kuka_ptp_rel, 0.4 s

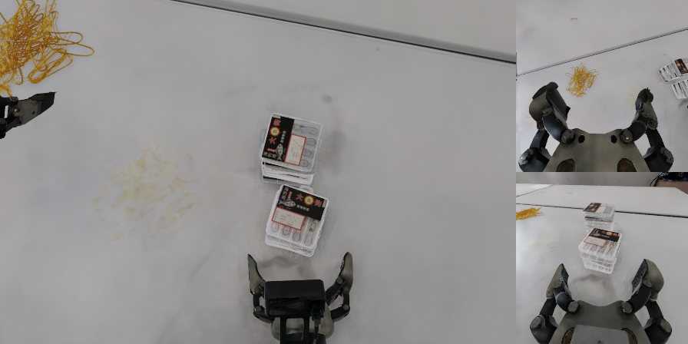R joints -110 -88 62 -92 -95 18 -14, 348 -34 47, 96 21 -18, 21 -98 0, 120. L joints 87 -75 -111 -118 58 -26 -64, 463 335 224, 79 -23 -56, -29 -96 -1, 120. Camera 191 -9 1031, 25 5 -97, 18 -98 0

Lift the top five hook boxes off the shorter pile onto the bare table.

R: PTP_REL {A1 1.11, A2 0.50, A3 -0.67, A4 1.94, A5 1.33, A6 0.66, A7 -1.22}
